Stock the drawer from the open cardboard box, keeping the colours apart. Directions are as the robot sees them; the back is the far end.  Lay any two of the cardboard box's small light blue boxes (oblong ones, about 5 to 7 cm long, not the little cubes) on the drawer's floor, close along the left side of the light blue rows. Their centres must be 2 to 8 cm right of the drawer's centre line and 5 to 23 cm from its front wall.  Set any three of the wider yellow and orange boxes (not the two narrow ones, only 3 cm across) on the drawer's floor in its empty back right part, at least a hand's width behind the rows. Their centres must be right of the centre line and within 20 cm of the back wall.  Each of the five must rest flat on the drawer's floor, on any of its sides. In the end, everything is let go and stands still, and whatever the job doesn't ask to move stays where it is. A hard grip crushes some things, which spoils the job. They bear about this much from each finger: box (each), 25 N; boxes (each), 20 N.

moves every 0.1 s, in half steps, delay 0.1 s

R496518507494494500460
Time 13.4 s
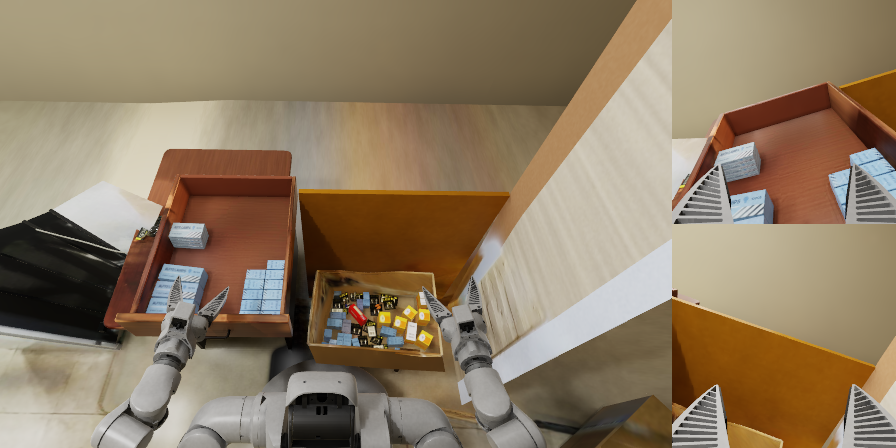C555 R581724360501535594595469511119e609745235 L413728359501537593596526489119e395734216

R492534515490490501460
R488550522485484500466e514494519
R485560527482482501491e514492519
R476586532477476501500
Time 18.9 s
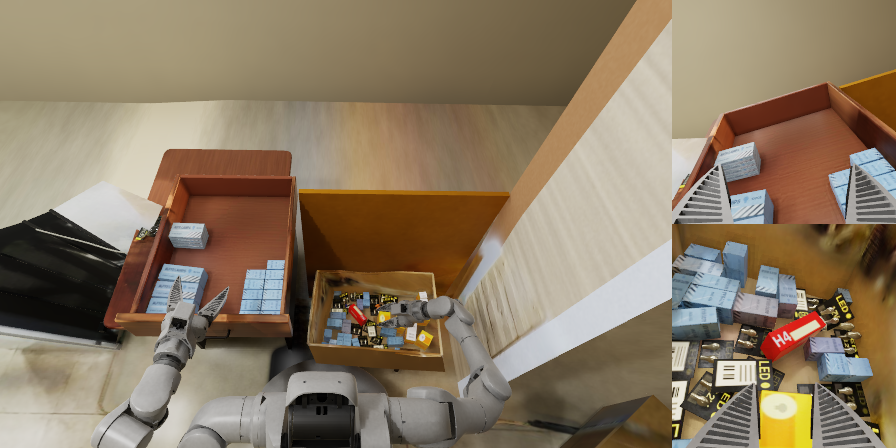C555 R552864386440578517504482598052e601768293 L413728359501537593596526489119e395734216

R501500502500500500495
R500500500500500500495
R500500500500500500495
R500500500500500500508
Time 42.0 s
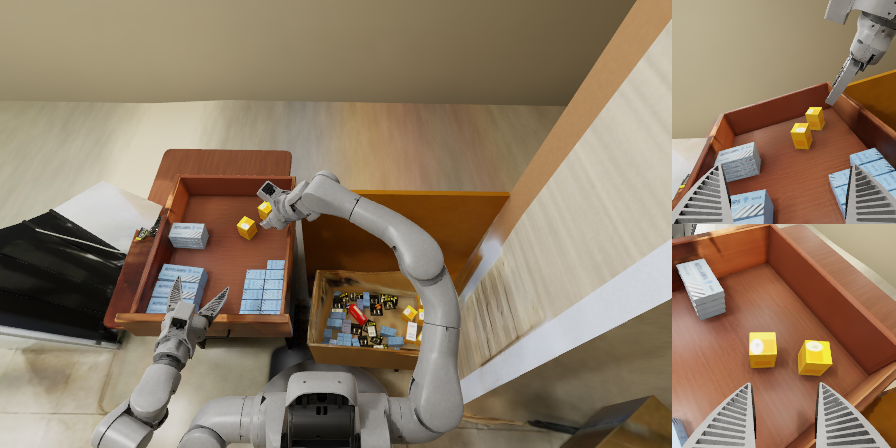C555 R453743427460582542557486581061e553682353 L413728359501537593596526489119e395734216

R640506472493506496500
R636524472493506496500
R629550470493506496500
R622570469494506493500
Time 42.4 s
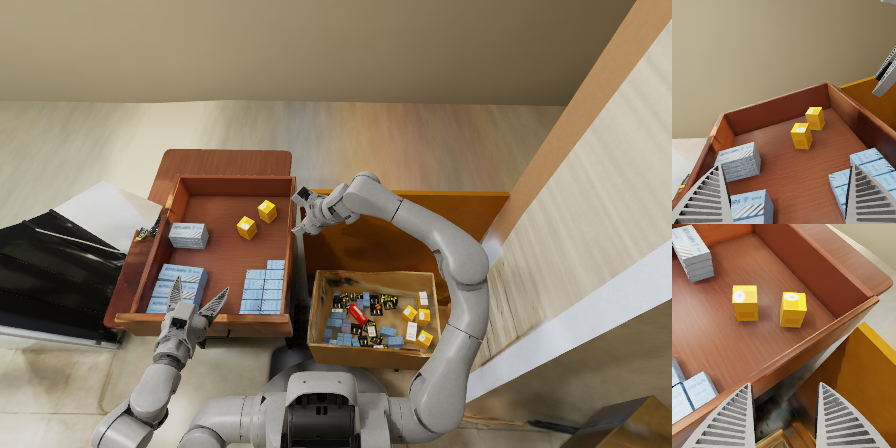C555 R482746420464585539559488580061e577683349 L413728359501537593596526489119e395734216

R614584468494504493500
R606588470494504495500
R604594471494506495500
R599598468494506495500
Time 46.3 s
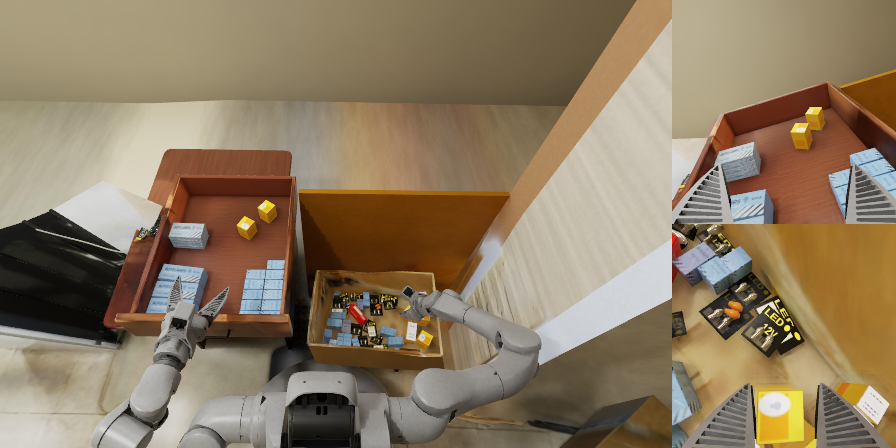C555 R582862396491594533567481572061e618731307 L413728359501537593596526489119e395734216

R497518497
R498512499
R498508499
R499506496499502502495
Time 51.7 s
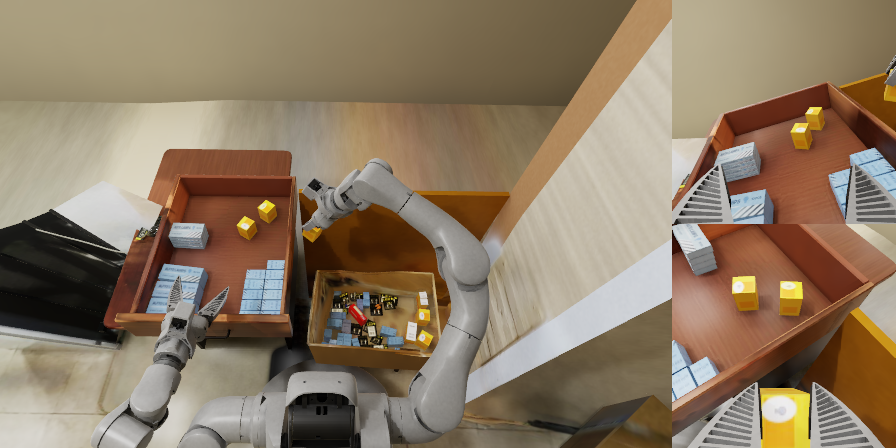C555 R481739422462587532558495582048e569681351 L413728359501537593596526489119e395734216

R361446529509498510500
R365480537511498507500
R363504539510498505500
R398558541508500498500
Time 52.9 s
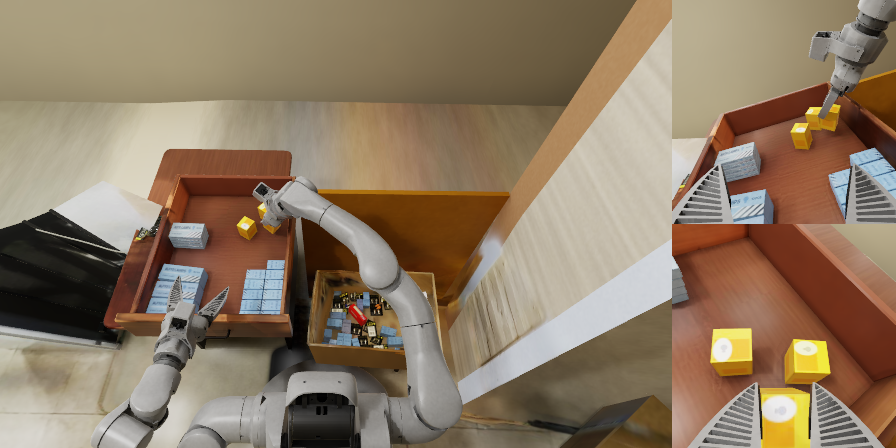C555 R445763441467584543558482580048e530694352 L413728359501537593596526489119e395734216

R498530501
R496522499
R496518499
R496510499
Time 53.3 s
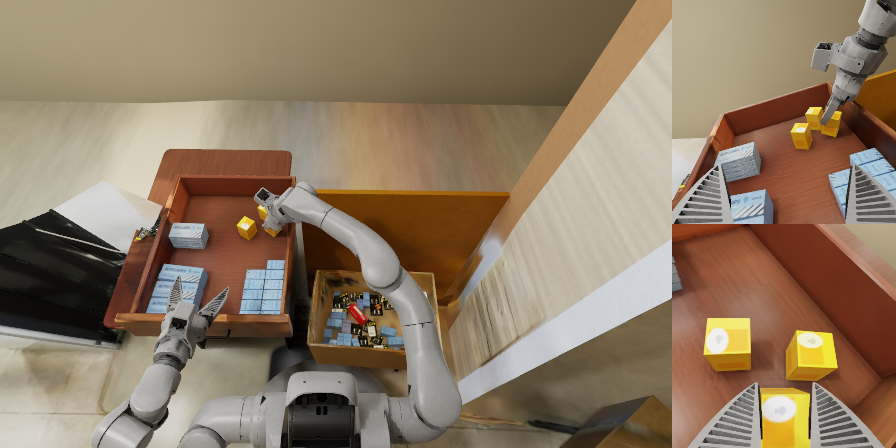C555 R446768441467584543558481579048e532697353 L413728359501537593596526489119e395734216

R496504499
R496500499
R494500500
R494500500
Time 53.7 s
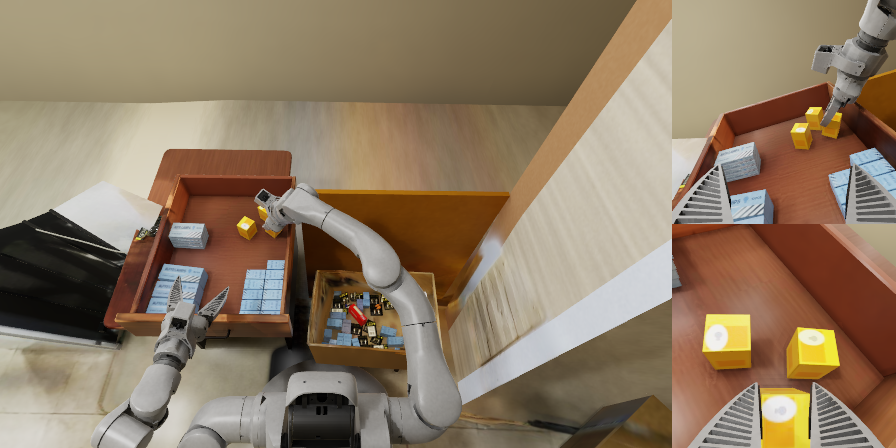C555 R446768441467584543558481579048e532698353 L413728359501537593596526489119e395734216

R494500500
hold
hold
hold
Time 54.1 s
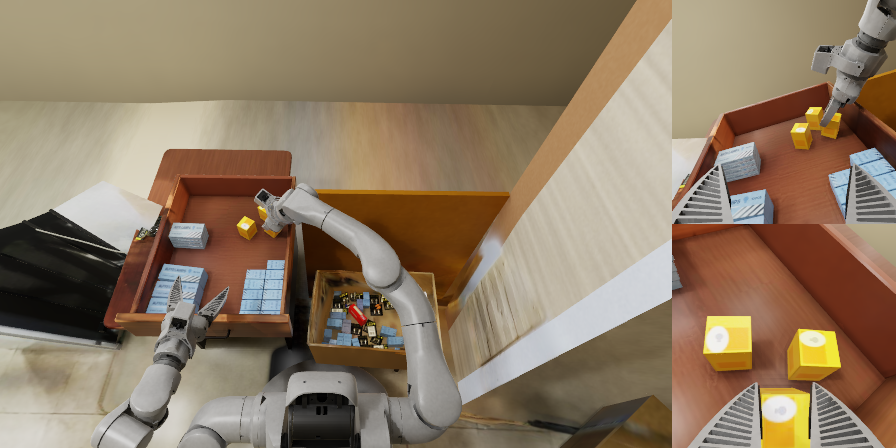C555 R445768441467584543558482579048e532698353 L413728359501537593596526489119e395734216

hold
R500500500500500500514
R500500500500500500512
R500500500500500500507
hold
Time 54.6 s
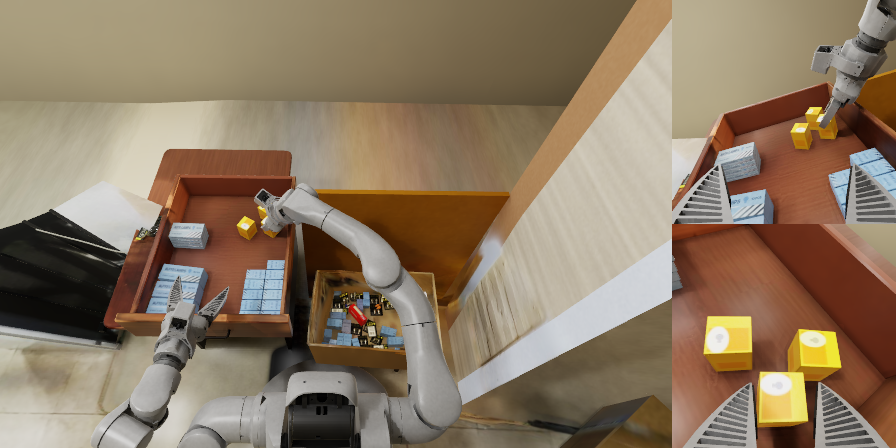C555 R445768441467584543558482579059e532698353 L413728359501537593596526489119e395734216

hold
hold
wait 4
R502486499
R503474497
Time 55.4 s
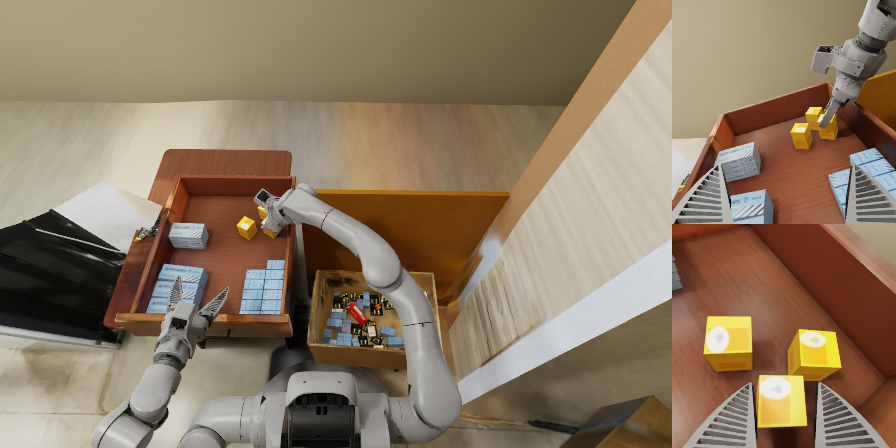C555 R445768441467584543558482579059e532697353 L413728359501537593596526489119e395734216

R506456492
R510448491
R511432488
R511418482
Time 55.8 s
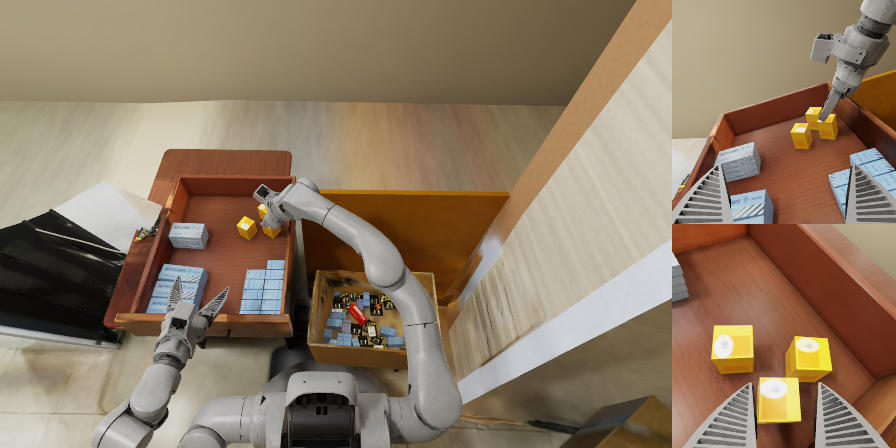C555 R446758439466584543558482579059e535692352 L413728359501537593596526489119e395734216

R537408470499504502515
R563404460497508505515e581444505
R608432463492516502509
R631458465489520503500
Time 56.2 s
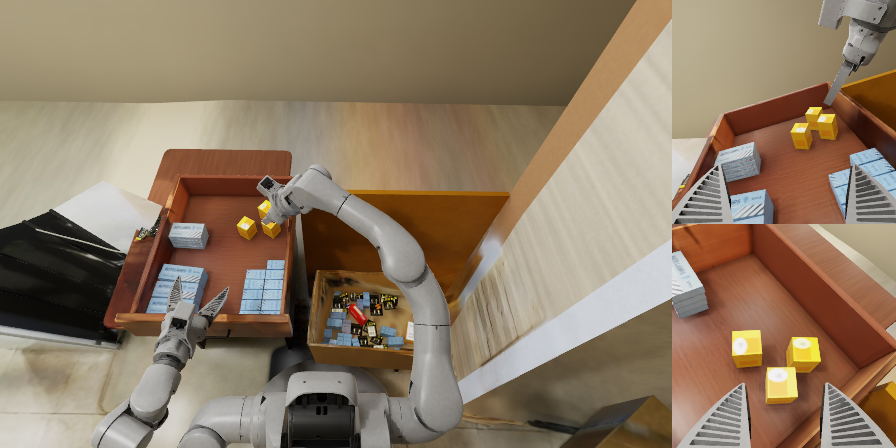C555 R456743431466584542563488577073e546684352 L413728359501537593596526489119e395734216

R642494464486524502500
R640514464484524503500
R624548467485526500500
R609570467487526500500
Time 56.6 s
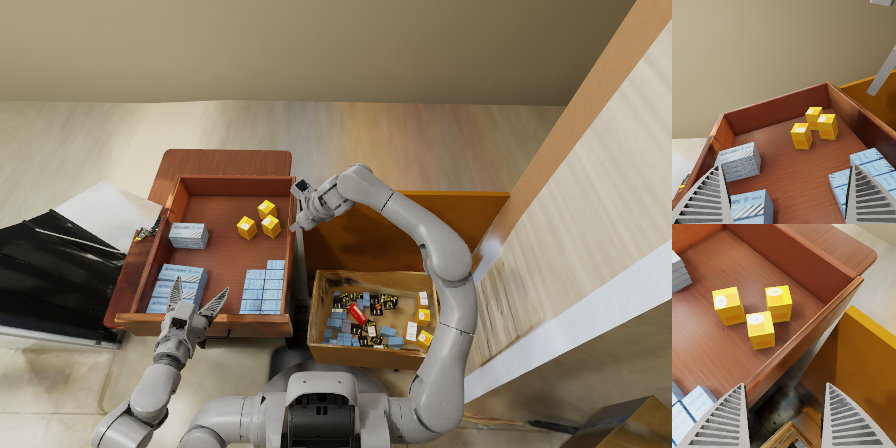C555 R482747421471589536575497566074e568683351 L413728359501537593596526489119e395734216

R585592464487526500500
R568606463487526498500
R553620461489524497500
R545624461489522497500
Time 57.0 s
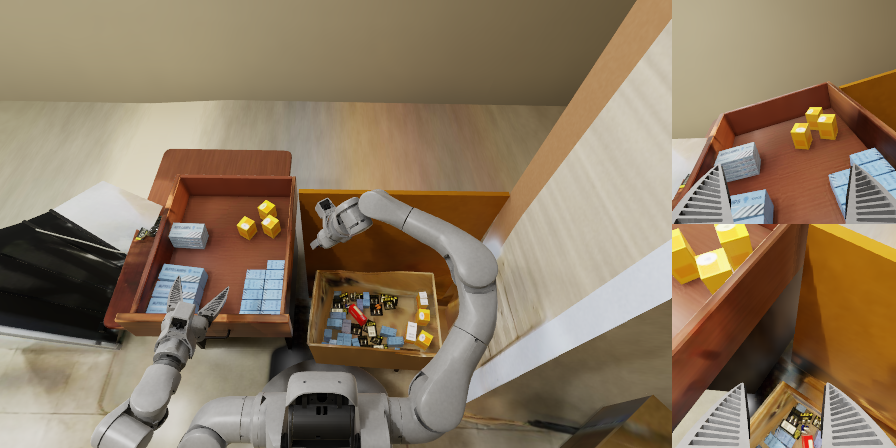C555 R496768414479592533586501552074e583689348 L413728359501537593596526489119e395734216

R537628457487524498500
R533628457489524497500e522538496
R530630455489522497500e514540498
R525624459491522497500
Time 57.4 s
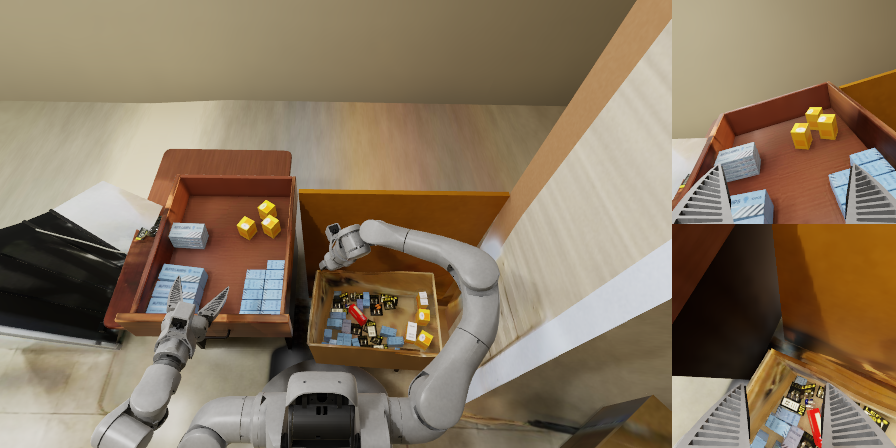C555 R503794406486595528593503536074e588699347 L413728359501537593596526489119e395734216

R523630460492524494500
R521634458493522496500
R516634456491522497500
R515636454491522497500
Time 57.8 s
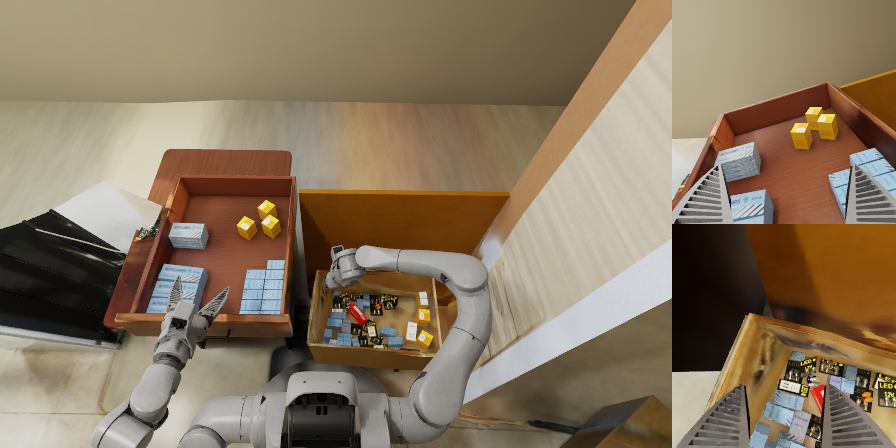C555 R508820398493597524598502520074e588710347 L413728359501537593596526489119e395734216

R509628460494520495500
R506618463495518497500e474554504
R501596468495514497500e473536506
R495576476498512499500
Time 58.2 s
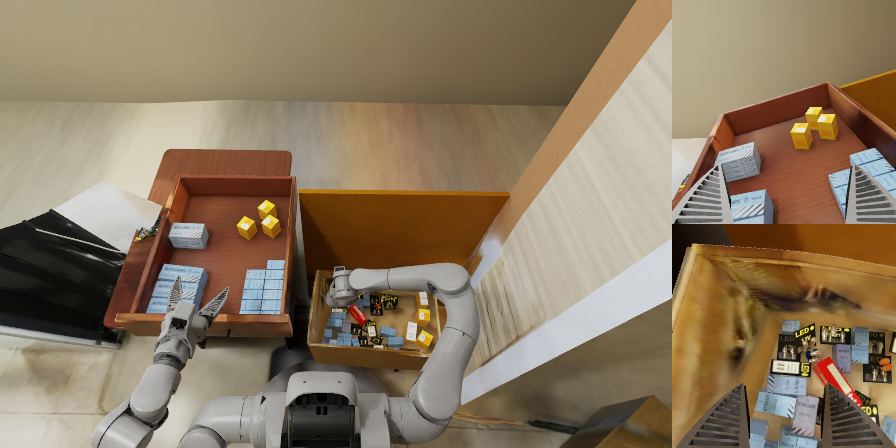C555 R510843391498598521600500506074e584722348 L413728359501537593596526489119e395734216

R494560481498510501500
R497552482498506501500
R498528492e483498507
R499510498e488486508
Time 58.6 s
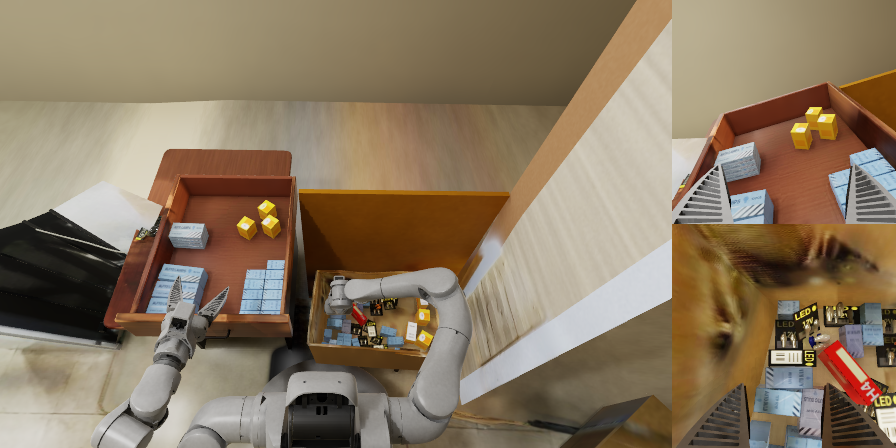C555 R509854386500598519600500501074e581727348 L413728359501537593596526489119e395734216

R495492510
R498494507
R499498504
R499498504
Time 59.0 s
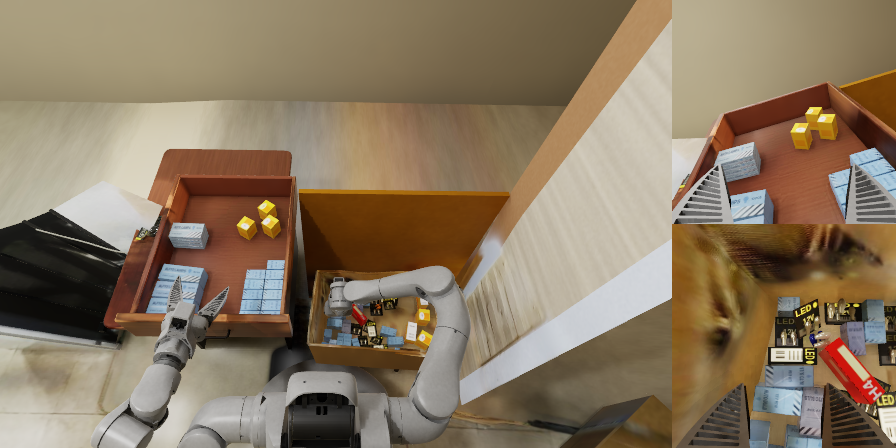C555 R509853387499598520600500501074e580726349 L413728359501537593596526489119e395734216

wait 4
R499510502500502500500
R498518507
R497530505499504498500e477504507
R499536504e473506508
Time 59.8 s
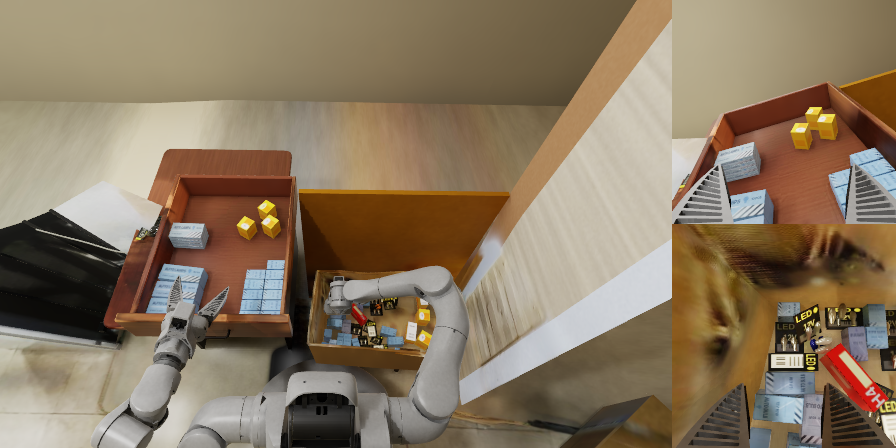C555 R509855389500598520600500500074e579726349 L413728359501537593596526489119e395734216

R498530509
R501528504
R505530494
R503526497
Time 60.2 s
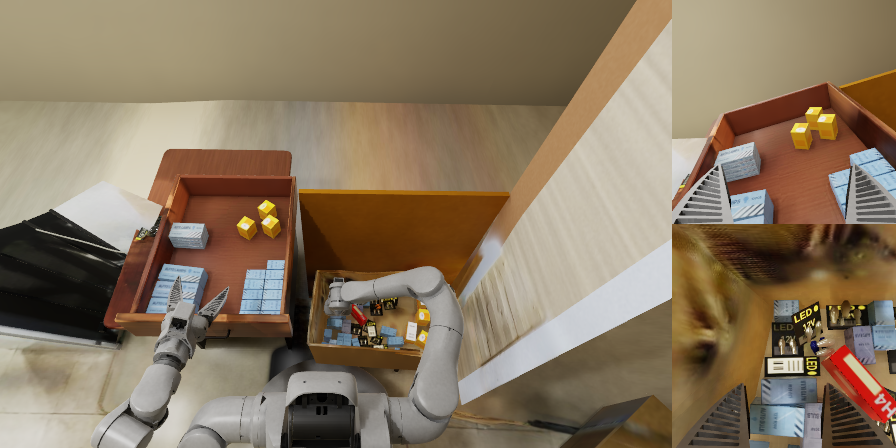C555 R509860391501598520600500498074e576728350 L413728359501537593596526489119e395734216

R503522497e490502503
R501520498e490500503
R499514502
R501514504
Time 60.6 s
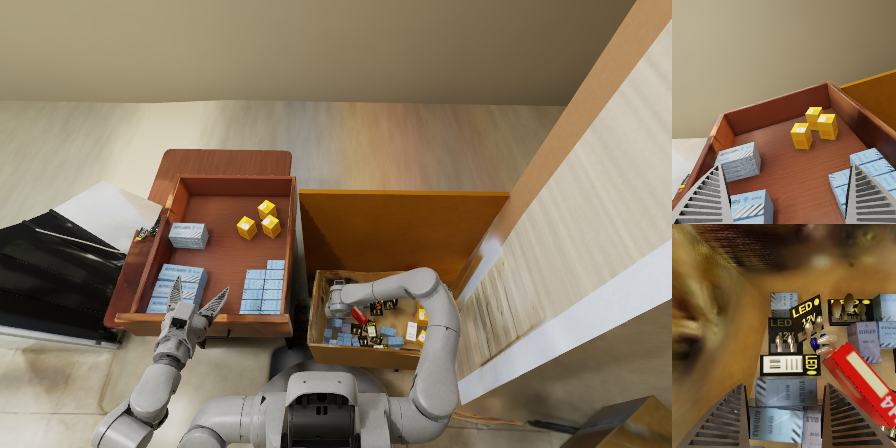C555 R510865391501598520600500499074e574729350 L413728359501537593596526489119e395734216

R501518498
R503518495
R503518495
R503518497
